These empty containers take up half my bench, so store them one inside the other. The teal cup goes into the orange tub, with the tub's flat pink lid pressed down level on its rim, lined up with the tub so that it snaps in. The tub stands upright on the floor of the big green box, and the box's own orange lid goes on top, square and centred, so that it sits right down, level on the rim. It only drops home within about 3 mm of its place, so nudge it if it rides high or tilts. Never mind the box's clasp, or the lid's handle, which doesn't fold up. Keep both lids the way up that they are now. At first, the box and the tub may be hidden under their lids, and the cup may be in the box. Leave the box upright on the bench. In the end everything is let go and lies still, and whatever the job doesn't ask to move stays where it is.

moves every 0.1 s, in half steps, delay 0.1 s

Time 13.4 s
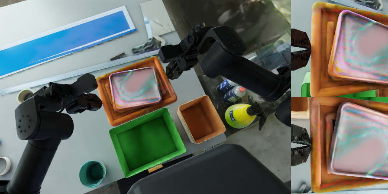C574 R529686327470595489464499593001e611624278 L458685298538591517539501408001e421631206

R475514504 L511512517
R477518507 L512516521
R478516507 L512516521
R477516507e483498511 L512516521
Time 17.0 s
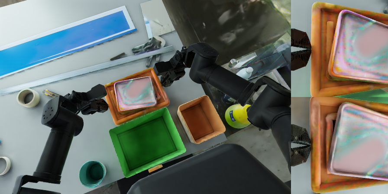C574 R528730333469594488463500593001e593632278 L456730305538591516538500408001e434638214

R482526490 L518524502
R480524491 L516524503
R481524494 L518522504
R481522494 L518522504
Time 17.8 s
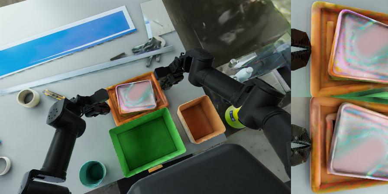C574 R528741332470594487463500593001e587633278 L456741304538591516538500408001e437639218

R480502495 L516500508
R481500494 L517498506
R485498495 L513496505
R489496496 L509496503
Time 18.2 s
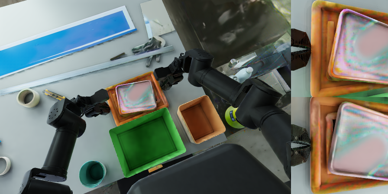C574 R528741332470594488463500593001e585633279 L456741304538591516538500408001e438639219

R492496497 L506496502
R496496501 L502496501
R497498501 L498496499
R503498503 L494496498
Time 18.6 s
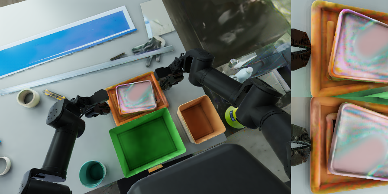C574 R528741332469594487462500592001e586632279 L456741304539591516537500407001e437639218

R501486503499500502532 L496486499500500500532
R501474503500502500532 L498476499500500500532
R499470502500502500524 L500470500500500500524
R501480498499500502509 L498478499500500500509
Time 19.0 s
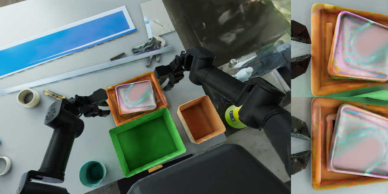C574 R528737333469594487462500593030e589632279 L456737304539591516537500407031e436639217

R503480499 L500478500
R504476499 L501474498
R502472501 L500470500
R502480501 L500478500
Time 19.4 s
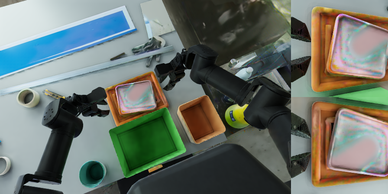C574 R528732333468594487462500592033e592632278 L456732304539591516537500407033e434638215

R501492498 L500490500e504506493
Le508506496
hold
hold
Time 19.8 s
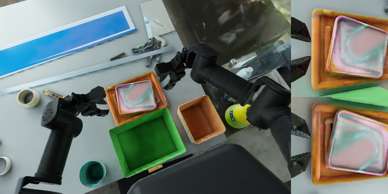C574 R528731333468594487462500592033e594631278 L456731304539591516537500407033e434639214

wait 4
R501500504503500499500e502500501
R503498516507496498500e501498503
R505494529516492497500e505494504
R505488546523490495500e508492507
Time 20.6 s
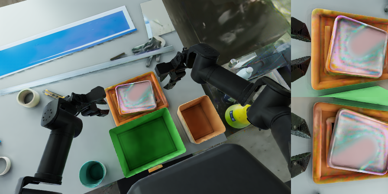C574 R528731336469595491460495592033e594631278 L456731304539591516537500407033e434639213

R505482559530484493500e507488511
R501474572536480493500e508486513
R498466580541476493500e512484515
R494454585547472493500e514482515
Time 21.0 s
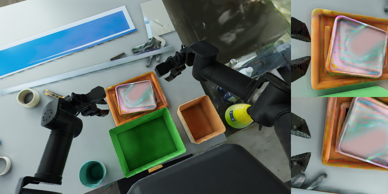C574 R529726350474596512447475581033e596629280 L456731304539591516537500407033e434639213

R487444587549468491500e516478516
R480436582551464492500e518476517
R467426578553458493500e518474517
R461420565554454491500e519472517
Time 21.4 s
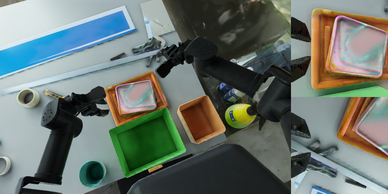C574 R525713367472587541428453550033e600624283 L456731304539591516537500407033e434639213

R451414551553450493500e522470516
R444416529551446492500e525470515
R444420510551442492500e525468515
R439430486547438491500e527466513
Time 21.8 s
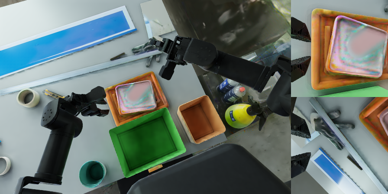C574 R513696374455568557415447497033e604618286 L456731304539591516537500407033e434639213

R446442467542436487500e525466513
R451454445539434484500e526464511
R464470431536434483500e528464510
R478488416532434481500e529464508
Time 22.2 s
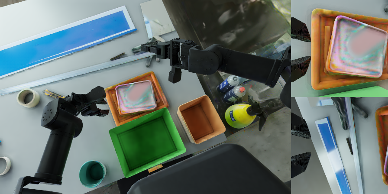C574 R502686363434558549426464443033e610612288 L456731304539591516537500407033e434639213

R496504408526434479500e528464505
R515518401521434475500e528466503
R535528404520438473500e530466500
R551534407516442472500e528466499
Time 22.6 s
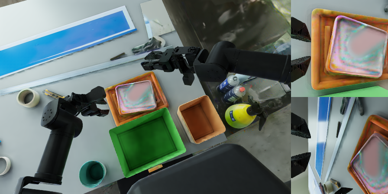C574 R503690342426563524460487409033e616605289 L456731304539591516537500407033e434639213

R566542411512446470500e528468497
R580540421511450468500e527468496
R590542427507454467500e525470494
R595536439507458468500e523472493
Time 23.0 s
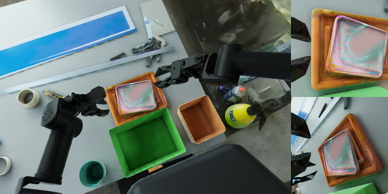C574 R519699323438578502496499400033e621599288 L456731304539591516537500407033e434639213

R600534448505462468500e524474491
R601528456504466470500e522476491
R596520465503470472500e522478491
R594516473503476472500e520482490
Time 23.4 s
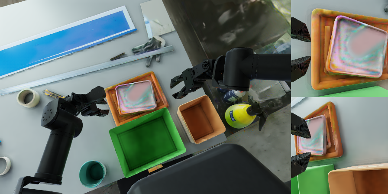C574 R540706313458590490523500403033e626594286 L456731304539591516537500407033e434639213

R583512480504480476500e518484491
R575508483501482477500e516484491
R568504487501486479500e513488492
R553500493503488484500e511488493
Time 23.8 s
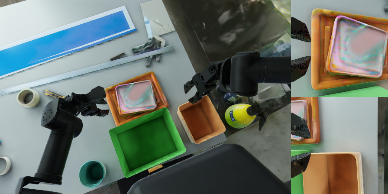C574 R556708309476596487535496407033e629592284 L456731304539591516537500407033e434639213

R542500493502490488500e508490494
R531500496501494492500e506494496
R519500500e503496497
R508500501e503498499
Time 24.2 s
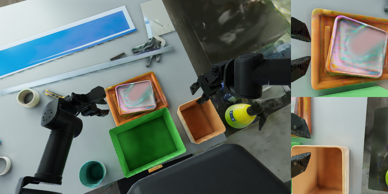C574 R563708308482598487540495408033e630590283 L456731304539591516537500407033e434639213

hold
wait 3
L493492508505506504500e494496500
L478466526516522514500e474482502
L460436543529542527500e448464503
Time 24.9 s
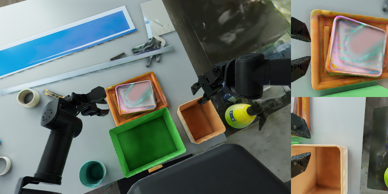C574 R563708308483598487540495408033e630590283 L455728305537591518530506405033e431636213

L454412548537560534500e432446502
L461408527536572538500e423434497
L470416496531578538500e421426490
L480432466523576533500e428424482
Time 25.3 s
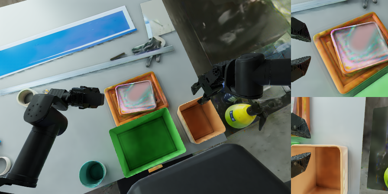C574 R563708308483598487540495408033e630590283 L448711311525593527476533409033e418626212

L481452445512566527500e441430480
L484470442506550521500e456444479
L488484460502530511500e474464485
L495494484501512504500e490484492
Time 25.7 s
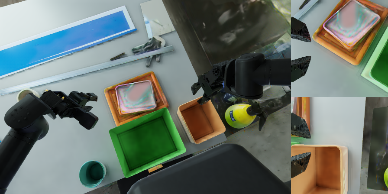C574 R563708308483598487540495408033e630590283 L445704300520595524440531427033e409615209

L496498499
hold
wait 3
L495502490501504503500e496494494
L492510461500520506500e487480489
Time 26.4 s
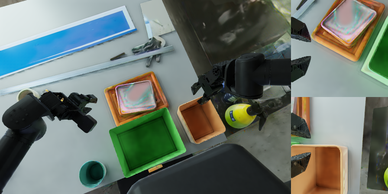C574 R563708308483598487540495408033e630590283 L445704299519595524438531428033e407612208

L487520420496540511500e477464482
L475528375489552513500e471450473
L463532329482558511500e468440464
L454528294473558506500e471438454
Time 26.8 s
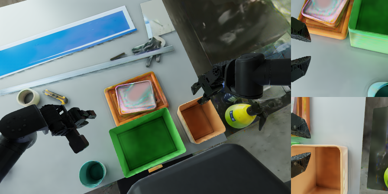C574 R563708308483598487540495408033e630590283 L441709275519598510414521454033e402604203

L450518276466550501500e477444450
L454504288465538499500e483452452
L467494324470528496500e489462458
L482490392482516496500e494478473
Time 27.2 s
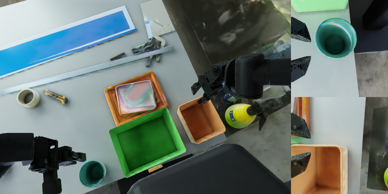C574 R563708308483598487540495408033e630590283 L432711231518596481403514478033e399595194

L493494459494504500500e498490489
L500498494
hold
hold
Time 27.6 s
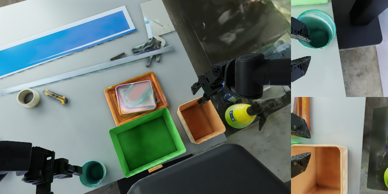C574 R563708308483598487540495408033e630590283 L431711226518596478403514480033e398593192

hold
R500512500 L503510497
R499524497 L506522494
R498530493 L508528490
R499532489499500497500 L506530489
